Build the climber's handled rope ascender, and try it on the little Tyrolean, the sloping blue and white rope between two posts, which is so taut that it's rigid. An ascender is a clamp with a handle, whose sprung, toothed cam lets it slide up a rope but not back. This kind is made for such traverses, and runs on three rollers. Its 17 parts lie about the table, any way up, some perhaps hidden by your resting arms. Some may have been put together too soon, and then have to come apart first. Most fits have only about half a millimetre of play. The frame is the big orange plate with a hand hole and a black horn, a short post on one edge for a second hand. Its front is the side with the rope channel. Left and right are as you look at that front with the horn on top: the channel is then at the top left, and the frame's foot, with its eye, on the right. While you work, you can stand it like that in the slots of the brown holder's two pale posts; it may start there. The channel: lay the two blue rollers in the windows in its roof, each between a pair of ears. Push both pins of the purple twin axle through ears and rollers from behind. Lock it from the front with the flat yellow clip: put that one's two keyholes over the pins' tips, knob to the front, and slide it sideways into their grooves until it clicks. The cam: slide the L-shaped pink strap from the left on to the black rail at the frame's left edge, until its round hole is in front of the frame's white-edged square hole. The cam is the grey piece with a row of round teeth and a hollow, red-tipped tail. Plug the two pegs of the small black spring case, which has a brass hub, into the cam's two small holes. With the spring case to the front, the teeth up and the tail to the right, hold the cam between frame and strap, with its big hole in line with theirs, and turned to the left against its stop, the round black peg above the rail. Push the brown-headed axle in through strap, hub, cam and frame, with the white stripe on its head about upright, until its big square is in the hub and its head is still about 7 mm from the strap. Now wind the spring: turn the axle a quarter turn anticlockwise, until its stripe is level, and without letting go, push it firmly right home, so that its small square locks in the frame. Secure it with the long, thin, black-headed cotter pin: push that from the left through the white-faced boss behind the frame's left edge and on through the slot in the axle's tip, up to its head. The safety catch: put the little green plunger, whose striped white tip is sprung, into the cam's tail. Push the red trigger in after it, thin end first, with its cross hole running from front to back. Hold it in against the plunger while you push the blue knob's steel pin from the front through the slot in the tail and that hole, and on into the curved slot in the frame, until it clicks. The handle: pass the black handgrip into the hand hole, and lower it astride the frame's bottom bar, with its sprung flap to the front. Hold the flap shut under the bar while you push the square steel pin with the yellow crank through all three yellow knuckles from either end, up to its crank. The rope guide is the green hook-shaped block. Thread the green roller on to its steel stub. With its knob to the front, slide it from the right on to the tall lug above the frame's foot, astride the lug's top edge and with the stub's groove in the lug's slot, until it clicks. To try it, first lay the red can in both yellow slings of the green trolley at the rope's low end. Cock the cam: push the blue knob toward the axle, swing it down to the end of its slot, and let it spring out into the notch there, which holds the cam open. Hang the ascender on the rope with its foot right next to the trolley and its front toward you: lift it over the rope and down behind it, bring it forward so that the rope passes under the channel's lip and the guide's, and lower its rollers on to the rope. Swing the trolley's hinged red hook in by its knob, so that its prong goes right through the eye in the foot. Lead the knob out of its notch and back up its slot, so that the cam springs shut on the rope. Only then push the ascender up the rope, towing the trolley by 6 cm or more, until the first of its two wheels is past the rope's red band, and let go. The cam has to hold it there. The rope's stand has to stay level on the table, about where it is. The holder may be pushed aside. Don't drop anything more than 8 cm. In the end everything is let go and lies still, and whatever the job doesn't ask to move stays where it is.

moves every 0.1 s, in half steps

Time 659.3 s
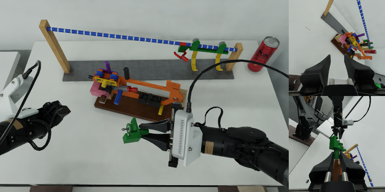C560 R496618294404519522505437577015 L439626311523574563576446536038

L413522550519472526500
L447544537509482518500
L476548524502492512500
L488544515498498508500
